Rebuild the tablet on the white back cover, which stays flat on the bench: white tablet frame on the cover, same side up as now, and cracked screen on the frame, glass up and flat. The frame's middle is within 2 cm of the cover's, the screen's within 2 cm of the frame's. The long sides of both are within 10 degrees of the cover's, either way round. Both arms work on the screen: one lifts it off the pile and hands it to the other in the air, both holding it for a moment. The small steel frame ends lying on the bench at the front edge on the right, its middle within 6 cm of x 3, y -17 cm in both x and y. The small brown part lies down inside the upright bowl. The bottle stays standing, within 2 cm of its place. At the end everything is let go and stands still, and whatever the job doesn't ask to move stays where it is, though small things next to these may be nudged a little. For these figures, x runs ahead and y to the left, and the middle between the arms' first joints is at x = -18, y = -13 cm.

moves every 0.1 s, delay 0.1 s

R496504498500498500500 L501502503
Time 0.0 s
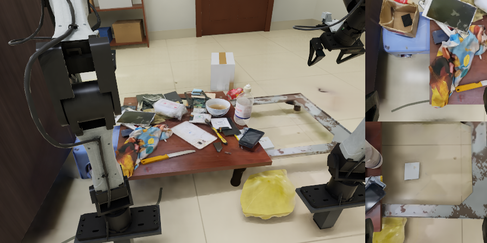C532 R614562435498585553599496510098 L433568407491588546598500520098

R491508496500495499500 L502504506
R480516490500489499489 L505510513499500500494
R469519484501483498489 L508514521499500500494
R457528477501476497483 L511521528498500500491
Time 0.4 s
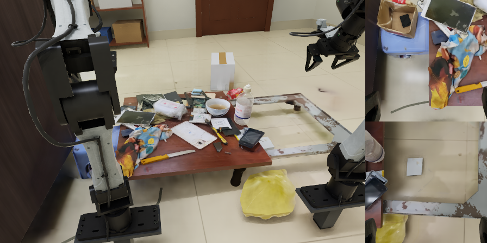C532 R609569432494587549598496518088 L435570410492589546598500518093

R450534474501471497488 L512525532498499500494
R446540471500469497483 L513527535497498499491
R446542471499468497488 L513527535497498499493
R446543471499468497482 L513527536497498500491
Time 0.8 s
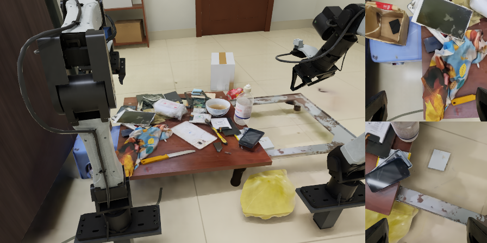C532 R591583424481588544587494550066 L439579422493590543599500516081

R446543471499469496487 L514527536497498500494
R446543471499469496482 L514528536498498500491
R447543471499469497488 L514527536498498500493
R450544473499471496484 L514526536498498500490
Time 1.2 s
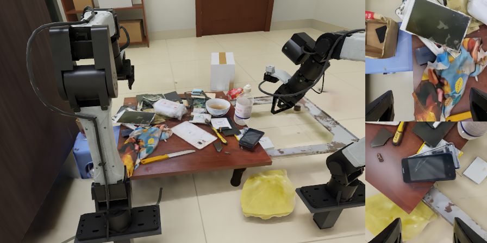C532 R570598416469589533563494578042 L444589434494592540599500516069

R451546474498471495489 L514525538498498500493
R455544481497476495489 L514519542501498501491
R459542488496480494493 L514514543502498501494
R465539498495487493495 L512510539503499501493
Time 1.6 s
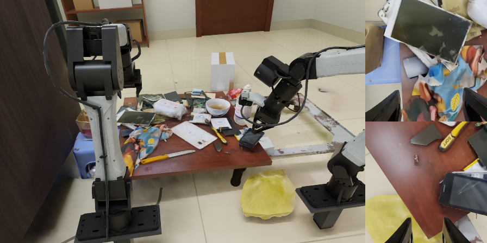C532 R554614410466592520539494592026 L449601444494594534599501516057

R468536505495491493500 L510509535503499500495
R472526510496495495500 L507503527503499500500
R470515515499496498500 L506498522504499501500
R475505513500497500500 L504493516504499501500
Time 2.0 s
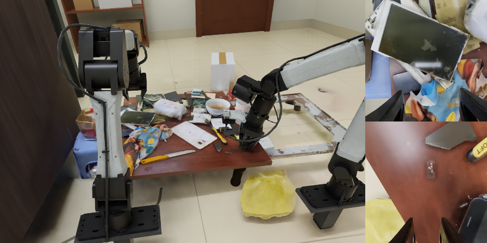C532 R547628411476596511533498594024 L451607451494595532599501516052

R479501511 L503491513504499501500
R484496507502498502500 L502490511504499501500
R486493506502498503500 L502492509504499501500
R488492505502498503500 L502492509504499501500
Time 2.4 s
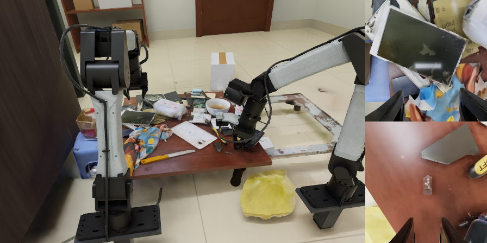C532 R545630413477597509533499594024 L452606452494594533599501516052

R489492505502498503500 L502492509503499501500
R489493504502498503500 L502493508503500500500
R489493504502498503500 L501496504
R491494503502498502500
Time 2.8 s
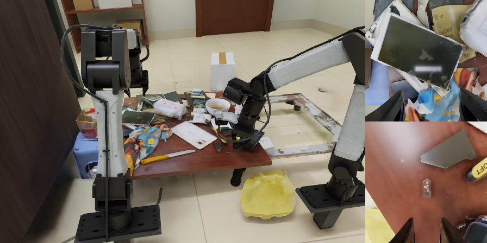C532 R543629414476597510532498595024 L452605454493593535599501516052

R494497501
R497499500
hold
hold
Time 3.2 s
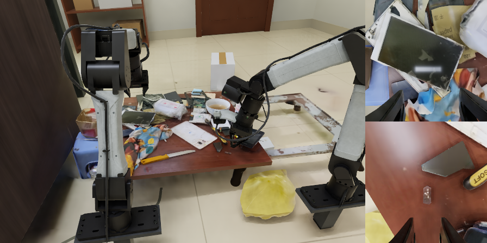C532 R542628414475596511531497595024 L452605454493593535599501517052

hold
R499504501
R498509501500501500500
R497519500500503499505
R498527498499504499505
R502530496498505497500
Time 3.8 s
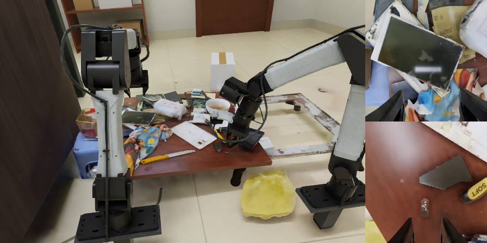C532 R537631416471595514531496595028 L452605455493593535599501517052

R507531493496505495500
R509525493497504496500
R510521494497504496500
R511517494498503496500
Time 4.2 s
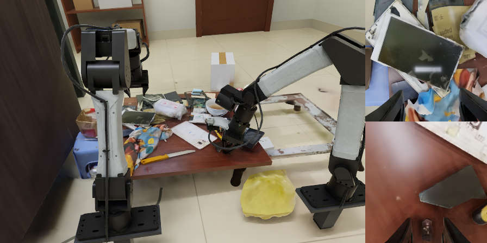C532 R536637416472595513533497595028 L452605455493593535599501517052

R511515494498503496500
R512512494498503496500
R512510494498503497500
R511510494498502497500
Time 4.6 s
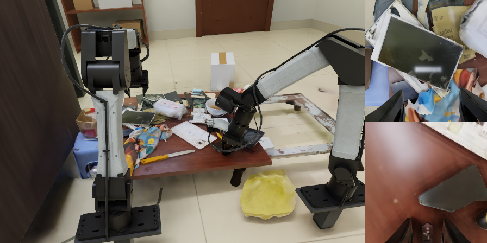C532 R536638416472595513533497594028 L452605455493593535599501517052

R512510494498502497500
R512509494498502497500
R511509494498502497500
R511509494498502496500
R511509494498502496500
R511509494498502497471
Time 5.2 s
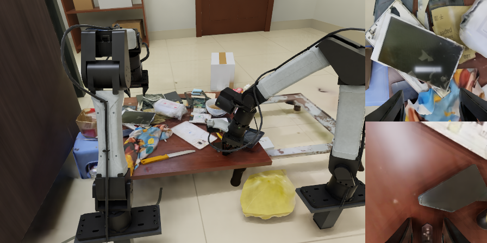C532 R536638416472595513533497594028 L452605455493593535599501517052

R511509494498502497471
R512509496498502496492
R512509496498502496493
R512509496498502496493
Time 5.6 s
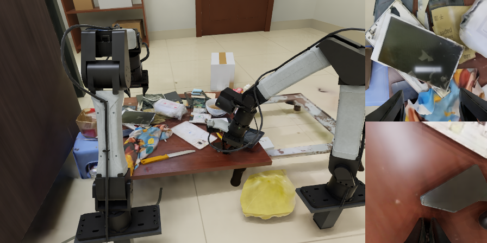C532 R536638416472595513534497594008 L452605455493593535599501517052

R512509496498502496493
R512509496498501496493
R512509496498501496493
R512509496498501496493
R512509496498502496493
R512509496498502496493
R512509496498502496493
R512509496498501496493
R512509496498501496493
R512506495498501496493
R512503495498501496493
R514494497498503496493
R516484499499505497493
R519468507501512499493
R518453517504518502493
R516444535508529506493
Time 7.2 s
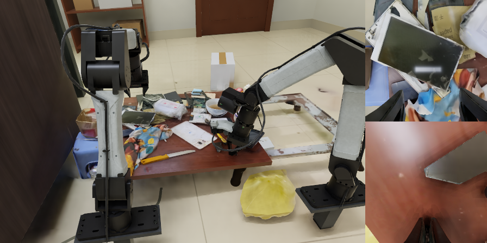C532 R543634413480597511540498592008 L452605455493593535599501517052

R512442549510536507493
R508451561510541507493
R504460568510543506493
R498471576509545505493
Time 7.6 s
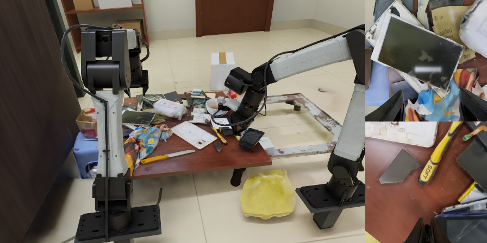C532 R546619429480594528570494571008 L452605455493593535599501517052

R496484579507545504493
R495490580506546503493 L505503500501502506495
R495488581507546504493 L509506499502504510495
R494486582509546504493 L519511496504509521491
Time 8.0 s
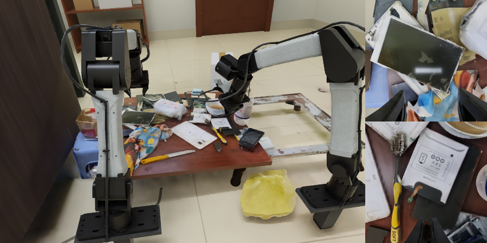C532 R542617452493592538593492535007 L454607455492593536599503515047

R496486581509546504493 L524510494507512529493
R499494573509541504493 L528509491509515539488
R501500566509536504493 L528508490511517547490
R505511549507528503493 L524509491511516551487
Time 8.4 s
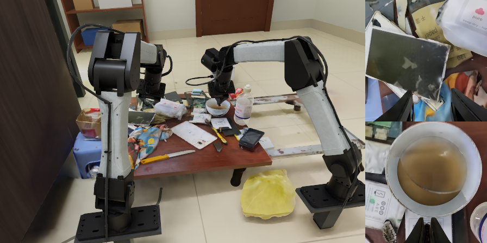C532 R537618474508590544600493496007 L466616455473583549595532498032

R506518538507521503493 L520510491511515552491
R509523523504514501493 L508509496509511546492
R509524518504509501493 L499515499506508542495
R509519514503506500493 L487522505501504533500
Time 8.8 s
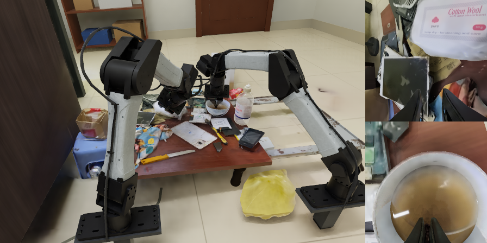C532 R536626482511588546598497481007 L475619457454557569573568493019

R512519508501504498493 L480527507496502525500
R513516506500504498493 L478524509495500517500
R513514504500503498493 L479521510496500511500
R512510504500503498515 L480518507496498508500
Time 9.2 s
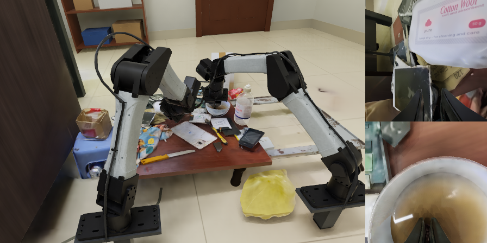C532 R536630483511587547598498480007 L472624461448548571561579491019

R512506504500503498515 L484516504495498507500
R511502505500503498511 L490512501496499505500
R510502505500503498500 L492507501498499504500
R509498504500503498500 L493505501499498503500
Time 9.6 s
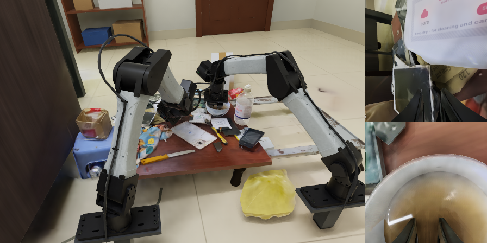C532 R537631483512588547598497480021 L469627462447548570558581489019

R509494503500503498500 L493506500499498503500
R507481503 L493506500499498502500
R504470503 L493506500499498502500
R502456501504501502500 L494506499498498502500
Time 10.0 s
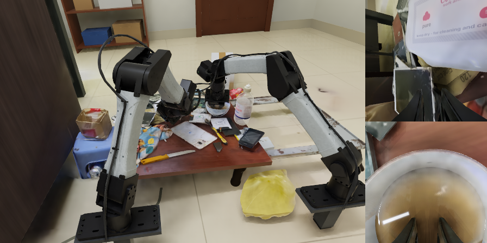C532 R539628481515589544598494479021 L468628462446548570558581489019

R501449497506500503500 L496503499
R503439487510498507500 L498501500
R504422481515495511500
R505413469521491515500
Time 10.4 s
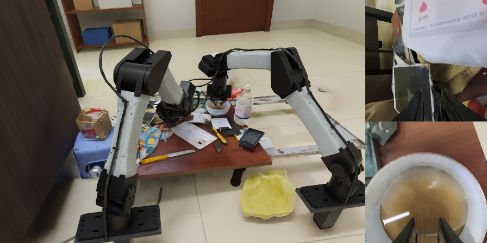C532 R541619479511587549598499479021 L467629462445548568557582489019

R504417459523488517500
R506429449521485516500 L501498501
R506438448519484516500 L501498501
R505449451514484520505 L501497502
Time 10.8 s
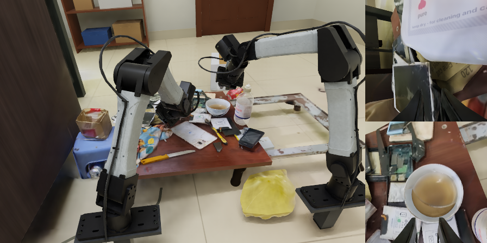C532 R542596467488570570597524494021 L467629461445548568556582488019

R502455453509484525505 L501497502
R499466457501484532511 L501497502
R496475461494483539509 L501497502
R495482464486483545513 L501498502
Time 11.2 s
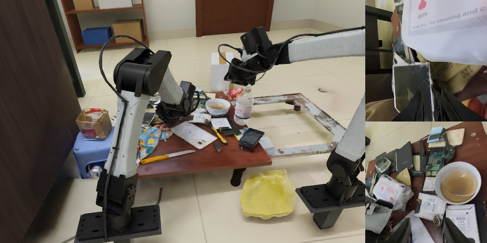C532 R542585455458554573585552510033 L467629462445548568556582488019

R494486462482481548509
R491486459479479551513
R491486456478478551510
R492488457478479546511
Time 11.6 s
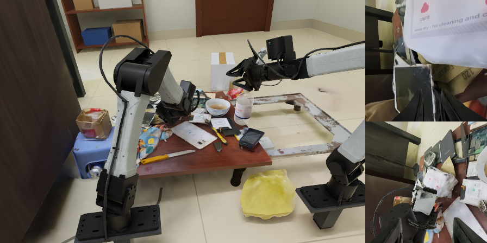C532 R540582449426530560545589512051 L467628462445548568557582488019

R494491459478479540507
R496494467480483529506
R498499475482487520500
R499504485486491510500
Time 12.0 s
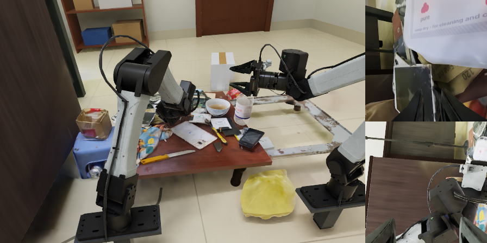C532 R537578439411505545508600504059 L467628462445548568557582488019

R501504491490495505500
R502502495495497502500
R502501496498498501500
R502500497
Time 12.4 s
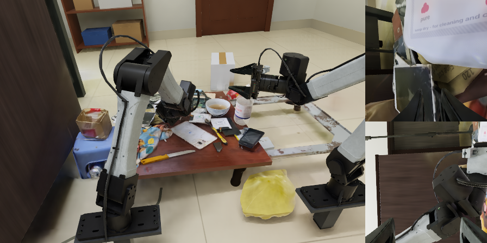C532 R537579438409505541504600495059 L467628462445548568557582489019

R503500497
R502499498
R501498498
R501497498
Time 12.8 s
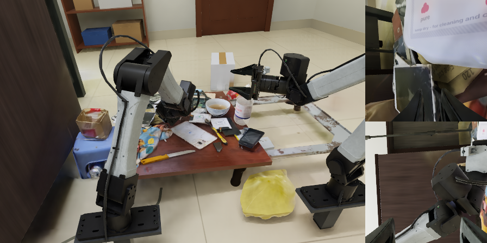C532 R537579437409506540504600495059 L467628462445548568557582489019

R501497499
R501497499
R501497500
R501497499
R500498500
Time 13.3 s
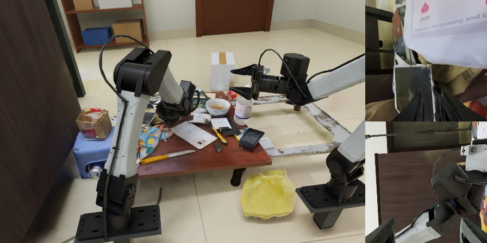C532 R537579437409506540504600495059 L467628462445548568557582489019

R500498500
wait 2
L499501501
L498502502
L496504504501499500500
